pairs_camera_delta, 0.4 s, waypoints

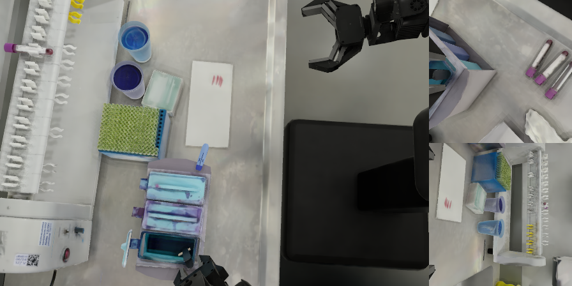R 171 -211 801, -96 12 24, -7 -98 20, 107. L -35 221 685, -16 -4 99, -81 57 -11, 29. Camera 879, 0 -19 -98

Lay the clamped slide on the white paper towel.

L: position x=-6 y=+0 z=+20 rotation rx=+0.5 ry=+0.4 rz=+2.7 grip=-9
